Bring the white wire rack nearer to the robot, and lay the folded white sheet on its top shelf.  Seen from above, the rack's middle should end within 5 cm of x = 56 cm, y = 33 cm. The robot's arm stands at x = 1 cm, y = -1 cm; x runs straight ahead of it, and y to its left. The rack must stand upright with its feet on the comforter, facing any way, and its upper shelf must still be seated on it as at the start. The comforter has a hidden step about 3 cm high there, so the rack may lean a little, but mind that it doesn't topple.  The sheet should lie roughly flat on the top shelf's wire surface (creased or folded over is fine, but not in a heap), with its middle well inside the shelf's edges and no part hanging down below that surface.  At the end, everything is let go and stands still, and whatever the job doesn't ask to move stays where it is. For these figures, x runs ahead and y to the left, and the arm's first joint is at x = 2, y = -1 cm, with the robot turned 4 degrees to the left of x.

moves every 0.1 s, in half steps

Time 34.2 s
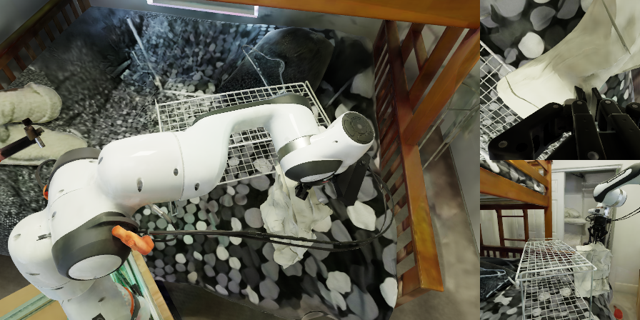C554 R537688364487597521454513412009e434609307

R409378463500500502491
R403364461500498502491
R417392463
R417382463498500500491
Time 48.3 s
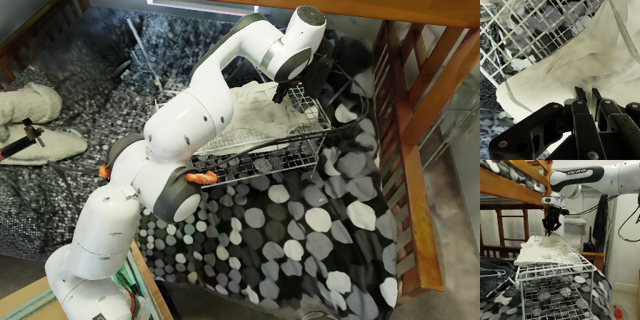C554 R527676438490597524457518411009e452631336

R496496498498498502540
R498494500500500500540
R502488502500500498540
R500460496502500498531
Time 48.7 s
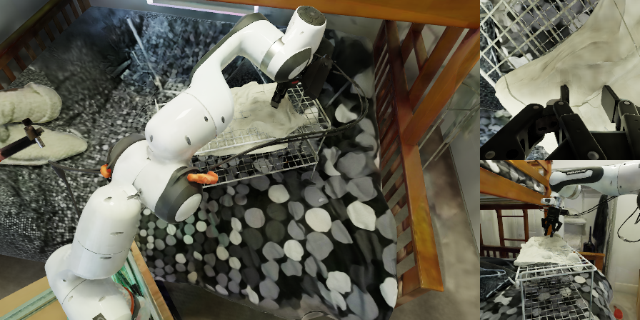C554 R526676438488597523458516411043e452631337

R496434490502500498522
R481412469502502498513
R466402453
R442402428
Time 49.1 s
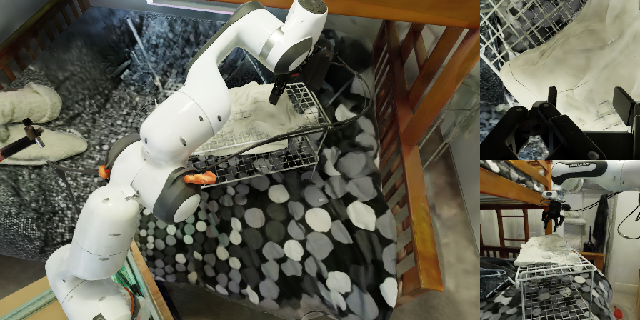C554 R525668436488597523459517410061e452631336

R423406407
R410416395
R404426389
R412442397
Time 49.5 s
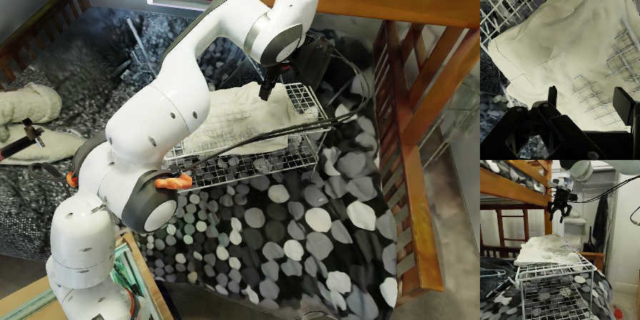C554 R515653424489597524459517411061e442618325

R421458407
R439474426
R454486442
R469496459
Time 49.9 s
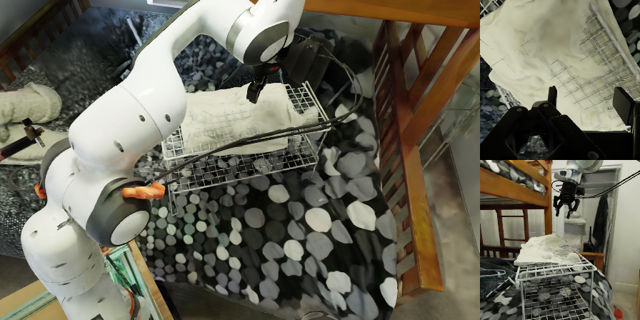C554 R507648416489597523458516411061e434611318

R481500471
R489500480
R492498486
R494496488
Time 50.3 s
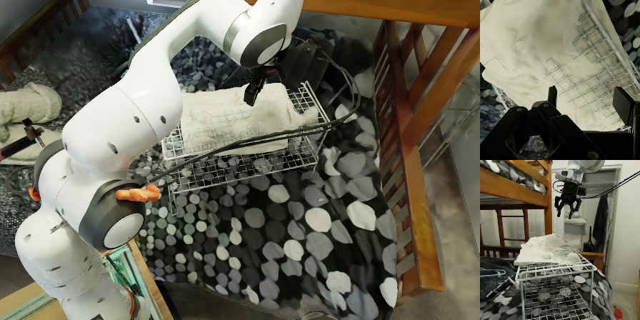C554 R506649414488597522458516411061e432610316

R496496490
R498498492
R498502494
R500504498
